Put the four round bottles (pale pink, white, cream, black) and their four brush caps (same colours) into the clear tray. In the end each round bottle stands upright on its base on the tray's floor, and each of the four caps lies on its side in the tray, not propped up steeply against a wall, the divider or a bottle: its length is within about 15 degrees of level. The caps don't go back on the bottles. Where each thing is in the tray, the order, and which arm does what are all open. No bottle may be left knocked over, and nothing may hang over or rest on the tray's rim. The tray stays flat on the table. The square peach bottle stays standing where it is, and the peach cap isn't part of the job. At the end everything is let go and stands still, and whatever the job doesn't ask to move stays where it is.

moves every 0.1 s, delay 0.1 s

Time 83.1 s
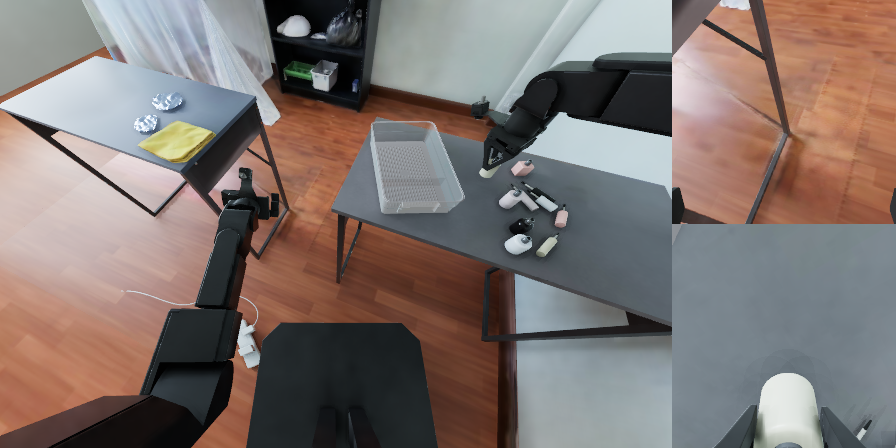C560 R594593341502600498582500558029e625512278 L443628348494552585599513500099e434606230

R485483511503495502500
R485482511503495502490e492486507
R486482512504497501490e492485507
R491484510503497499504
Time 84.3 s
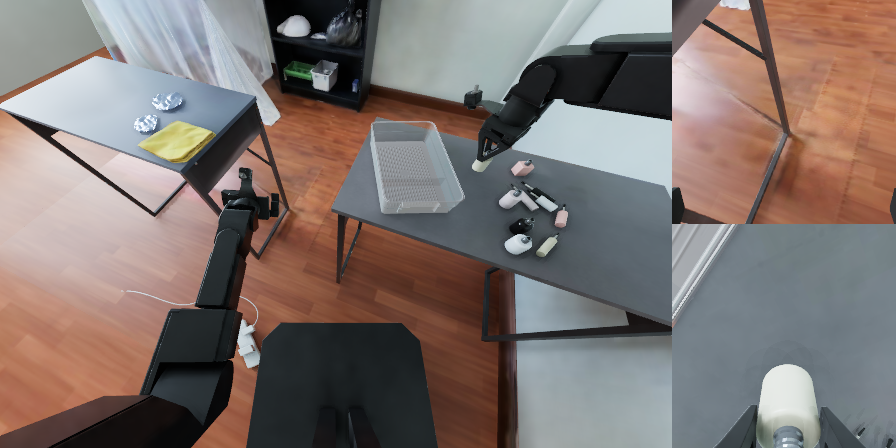C560 R589588343501600500578499563023e623508281 L443628348494552585599513500099e434606230

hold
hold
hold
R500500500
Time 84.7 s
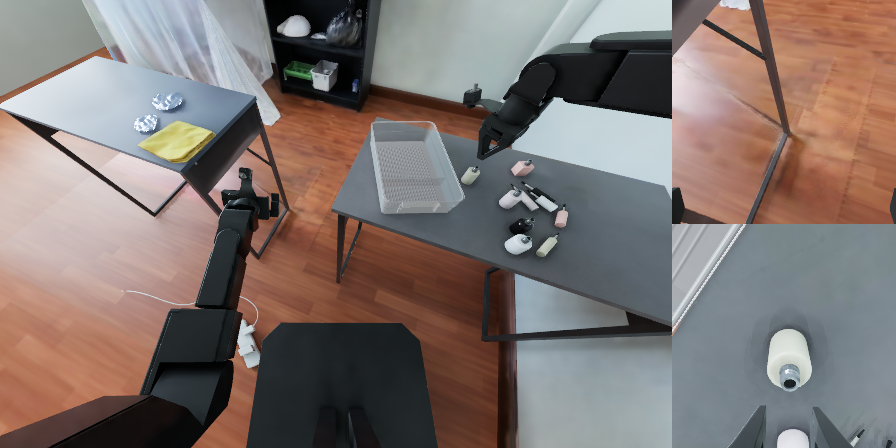C560 R588588344501600500578499563020e623508281 L443628348494552585599513500099e434606230

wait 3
R502501504
R503503506
R504504509
R504504509
R502506506499500500535
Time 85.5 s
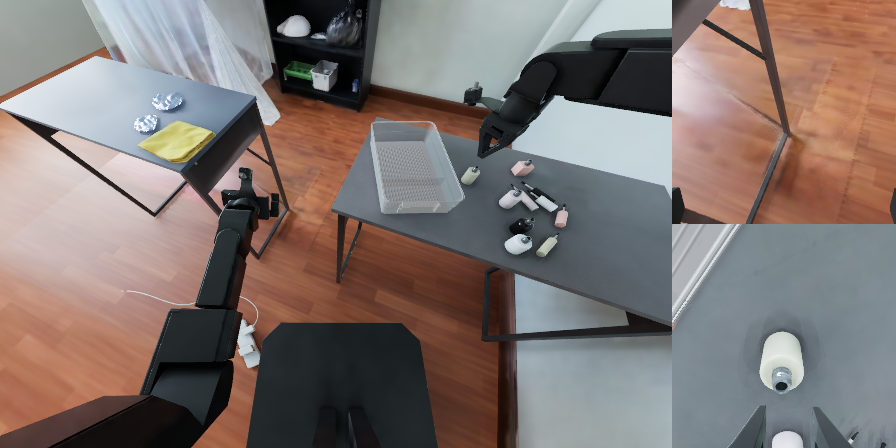C560 R589588345500600501577499563020e622508281 L443628348494552585599513500099e434606230

R501510503499500500535e494500506
R501512501499501499521e494500506
R504510498498500498500
R502503501
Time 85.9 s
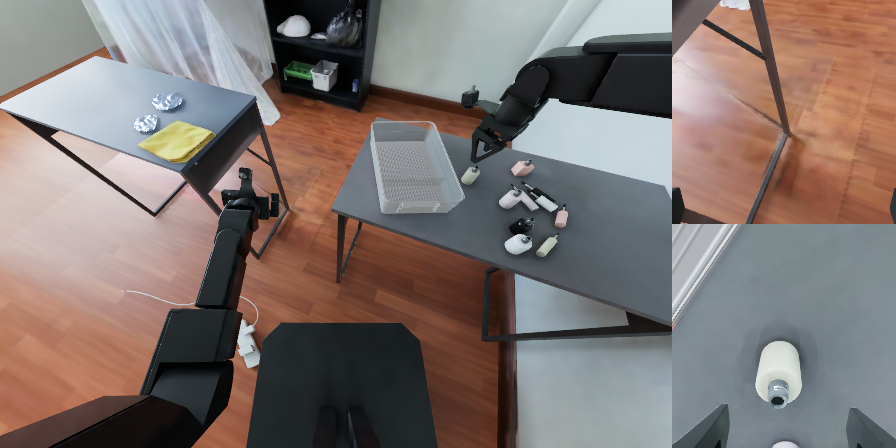C560 R589590346500600500577500564055e621508283 L443628348494552585599513500099e434606230

R503502502
R503502502
R503502502
R502502501
R501502501
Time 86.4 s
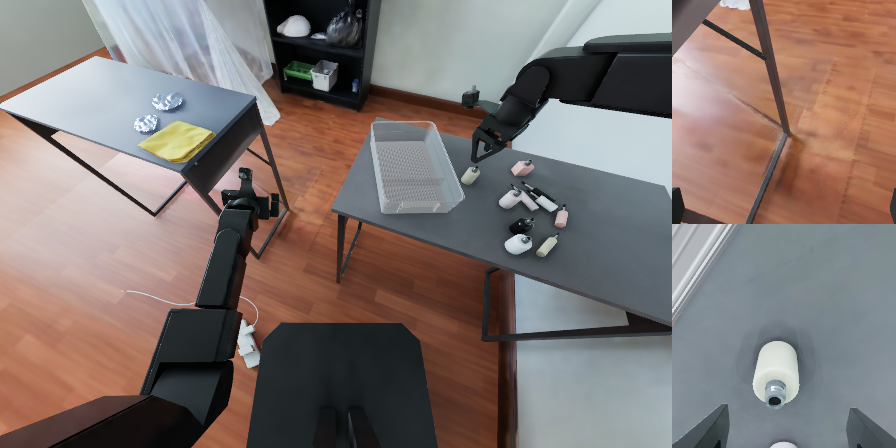C560 R589590346500600500577500563055e621508283 L443628348494552585599513500099e434606230

R500502500
hold
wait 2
R501506499
R501511498500501499500
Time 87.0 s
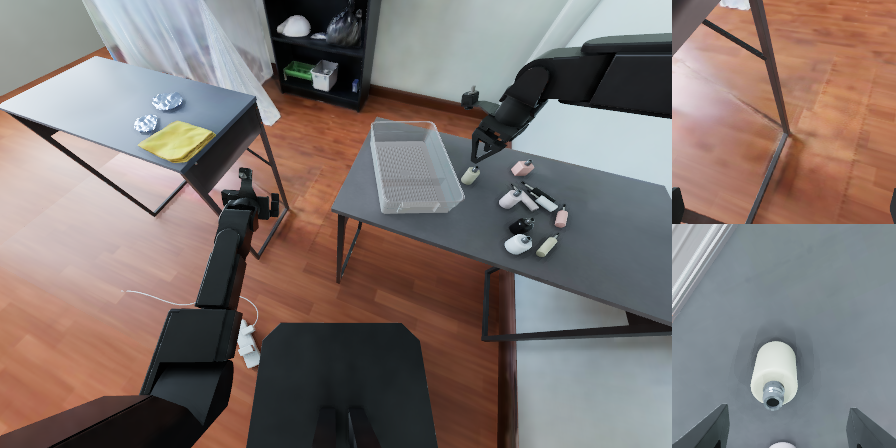C560 R589591346500600500577500563055e620508283 L443628348494552585599513500099e434606230

R501514496
R500518493
R499521492
R500520492
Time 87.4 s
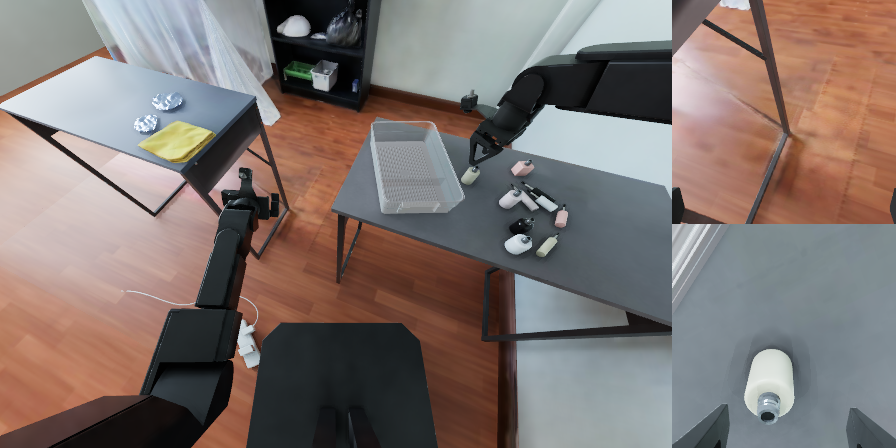C560 R590594347500600501578499562055e620509284 L443628348494552585599513500099e434606230

R499519493
R499518493
R499514494
R499513493
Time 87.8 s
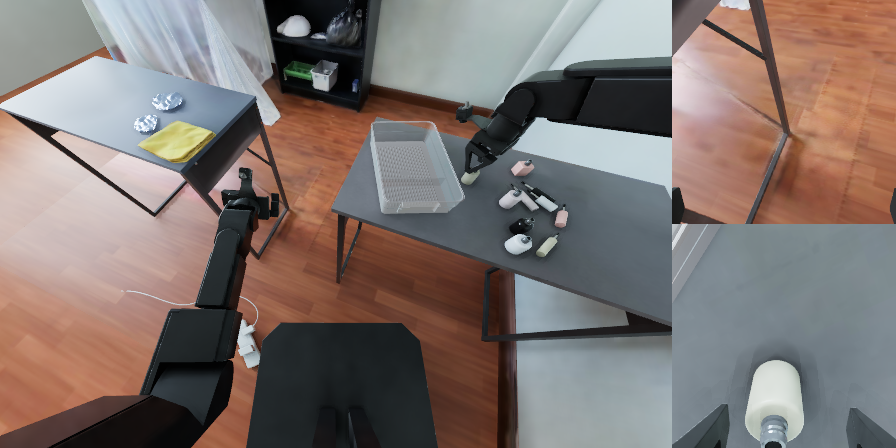C560 R589599345500600501578499562055e620511284 L443628348494552585599513500099e434606230

R499512494
R500514494
R500512494
R499512494
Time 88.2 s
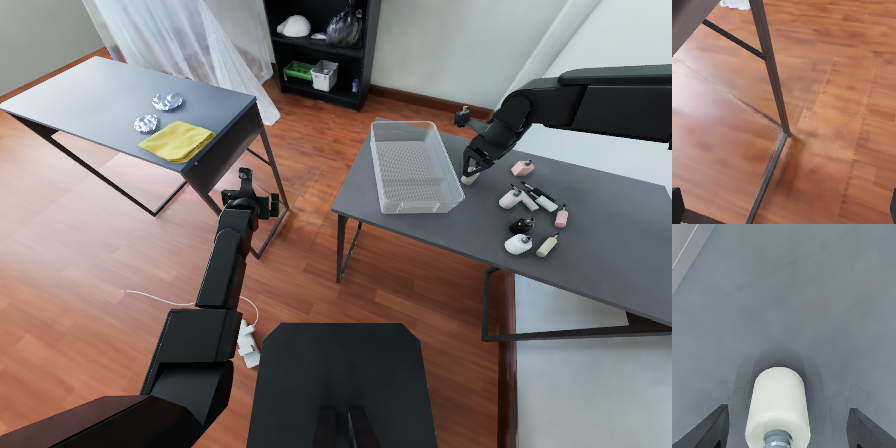C560 R589601345500600501578499562055e620513284 L443628348494552585599513500099e434606230

R499512495
R500513494
R500511494
R501507496
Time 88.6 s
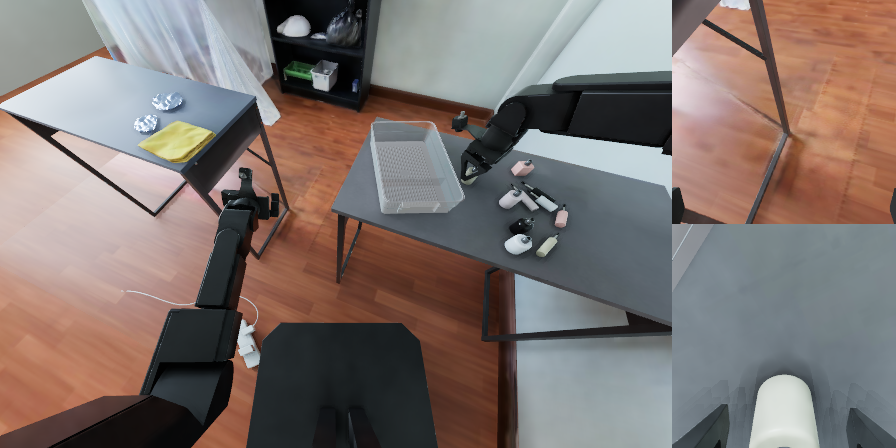C560 R589604344500600501578500562055e620514285 L443628348494552585599513500099e434606230

R500505497
R500505497
R500505497
R500505497
R500505497
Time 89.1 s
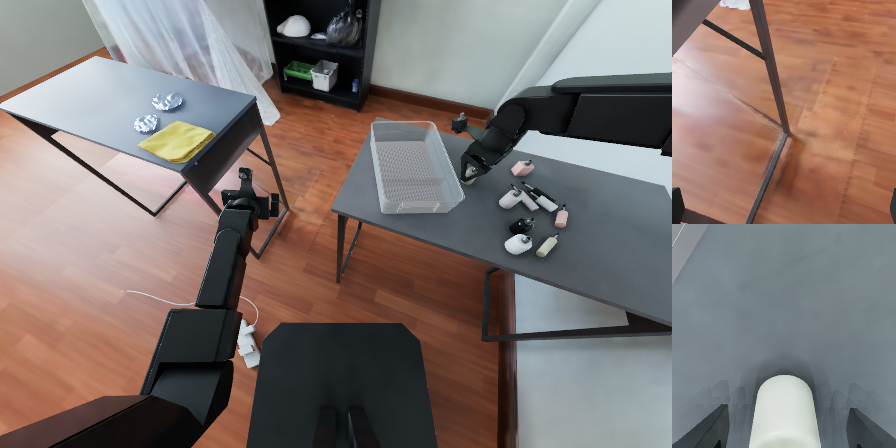C560 R589604344500600501578499563055e620514285 L443628348494552585599513500099e434606230

R500503498
hold
hold
hold
R500501500500500500467
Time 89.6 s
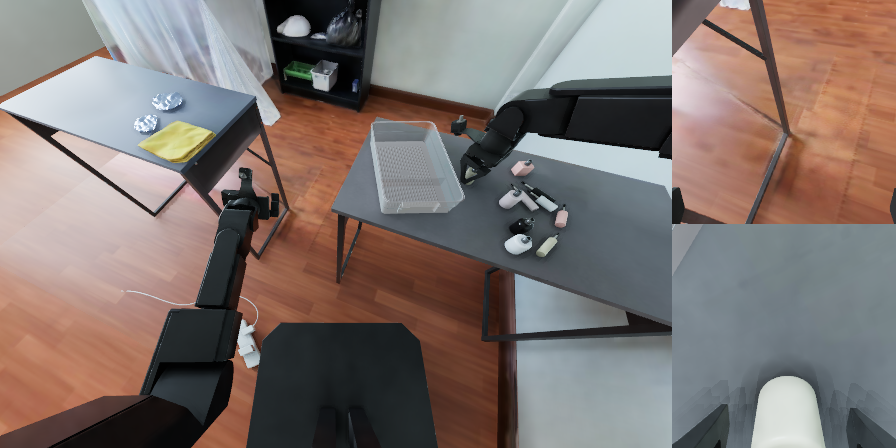C560 R589605343501600500578500563055e620514285 L443628348494552585599513500099e434606230

R500501500500500500467
R500500500500500500480
R499500500500500500493
R499500500500500500493
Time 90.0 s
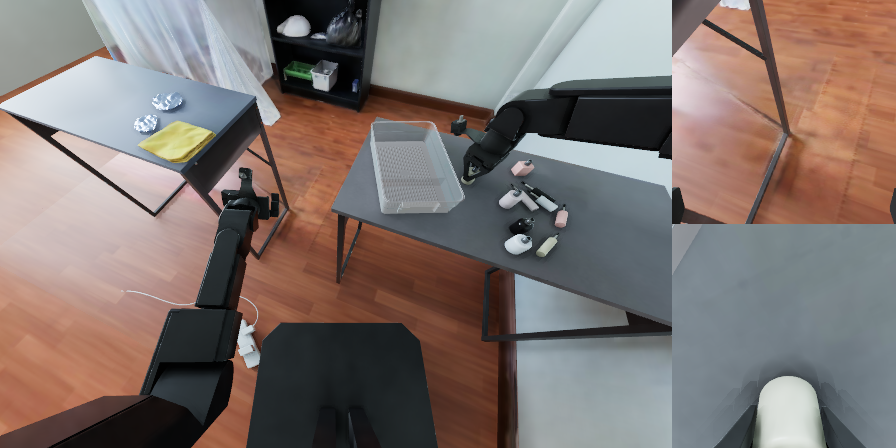C560 R589605343501600500578500563029e620514285 L443628348494552585599513500099e434606230

R500500500500500500493
R499488503
R499476506500499501490
R495457513
R494440521503499501504
R480444522505494502500
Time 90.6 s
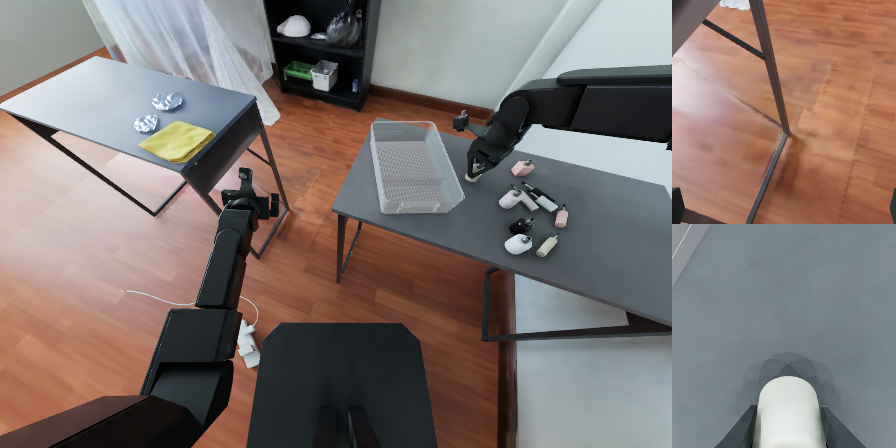C560 R589598343502600495577501564029e619512285 L443628348494552585599513500099e434606230

R468459517505489502490
R475479508502492502490
R488487505502497502504
R499489504
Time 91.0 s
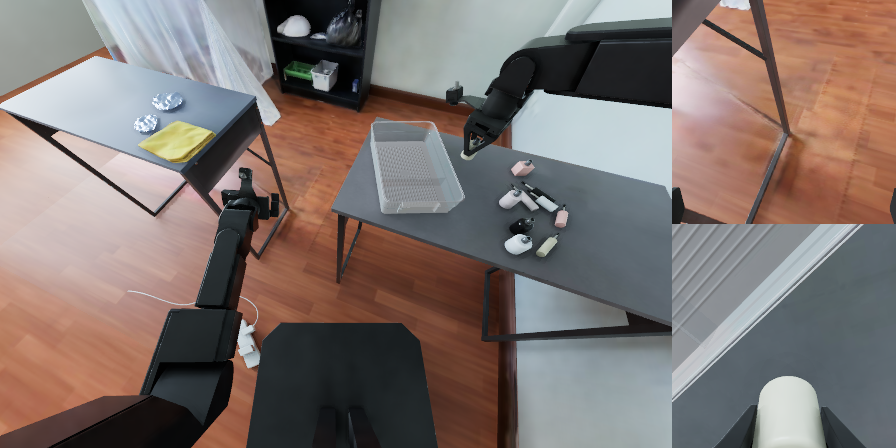C560 R581588347501600498570501571029e616506287 L442628348494552585599513500099e434606230

R501489504
R501489504502501501490
R501489504
R500491503502500501504
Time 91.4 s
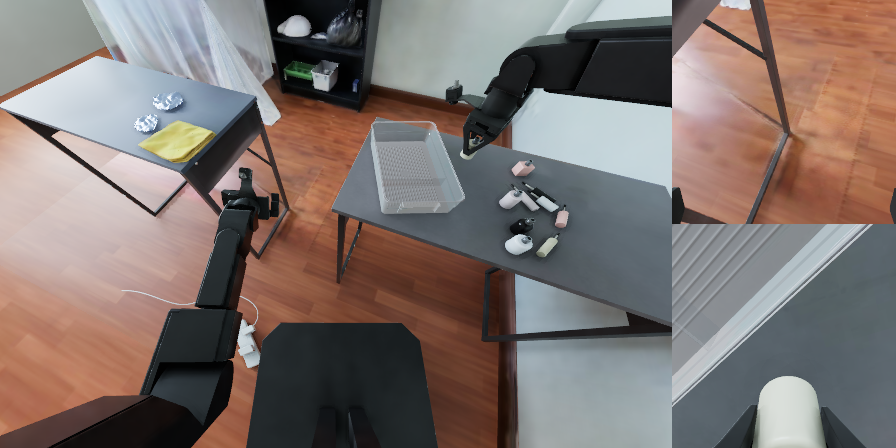C560 R581587348501600499570500571029e616506287 L443628348494552585599513500099e434606230

R501495502
R503499500
R503499500500501500490
hold
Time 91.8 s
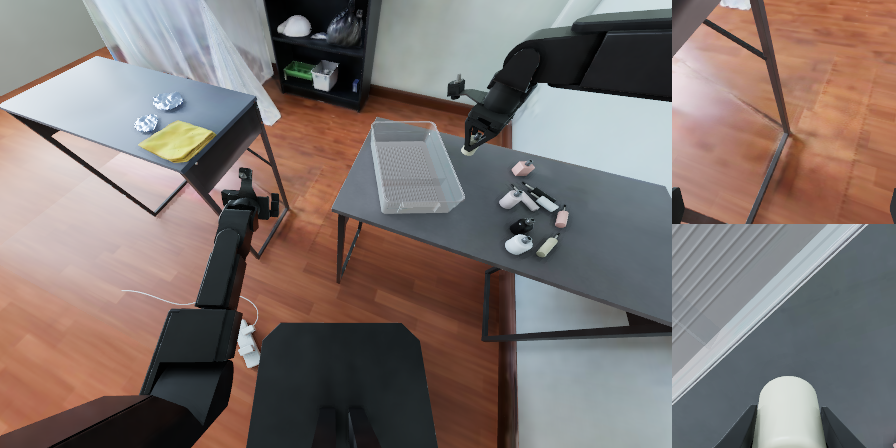C560 R581585348500600500570500571029e617505286 L443628348494552585599513500099e434606230

R500499500500500500504
R499500500
hold
R499500500500500500490
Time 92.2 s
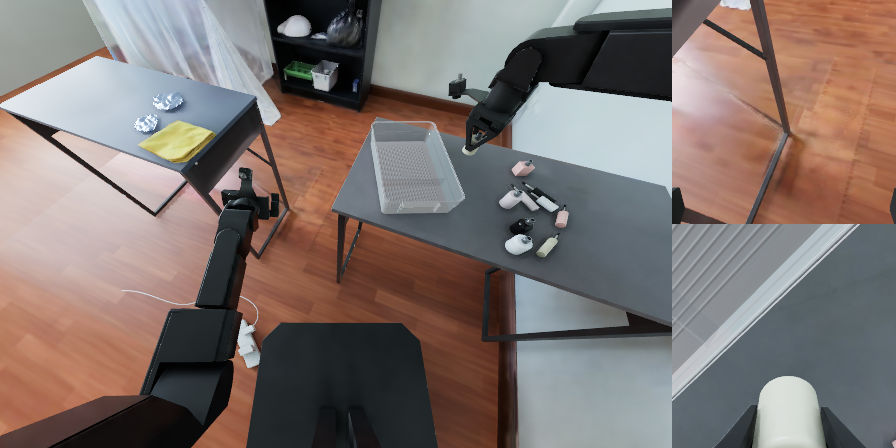C560 R581585348500600500570500571029e617505286 L443628348494552585599513500099e434606230

R488500500500495500490
R477500500500491500504
R465501502500485500500
R456501503500481499500
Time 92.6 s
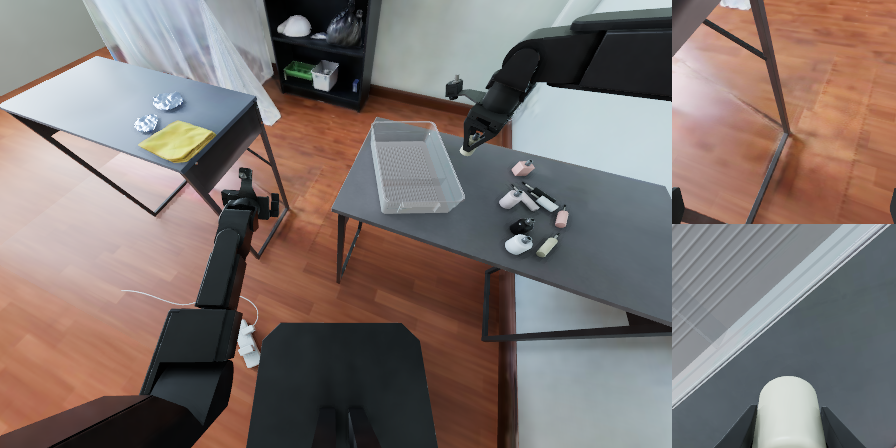C560 R578585348500600499566501576029e615505287 L443628348494552585599513500099e434606230

R456501503501480499490
R461502503501480500490
R465504503500481500504
R466505505501482499500
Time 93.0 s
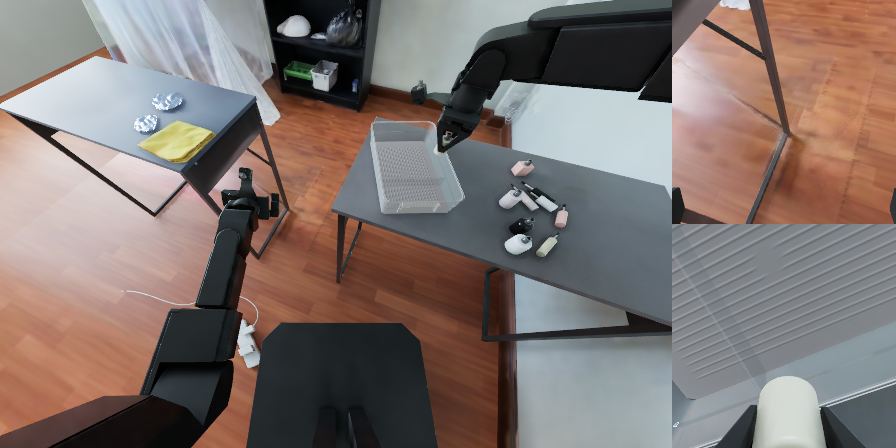C560 R562584347499600499541501591029e607505294 L443628348494552585599513500099e434606230

R464509504500482499500
R463512502499481499490
R464518503500483499490
R465524501499485500504
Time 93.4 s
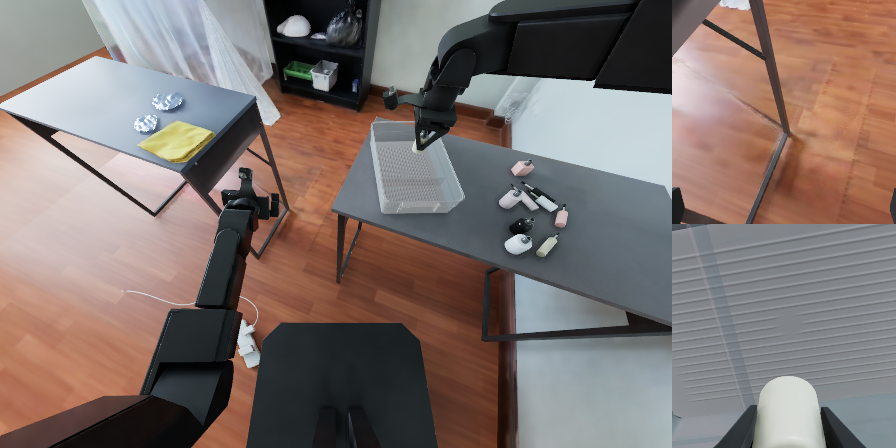C560 R551584349500600500517500598029e599505299 L443628348494552585599513500099e434606230

R472531498498489499500
R479532499499494499500
R485527498498496500490
R492525498
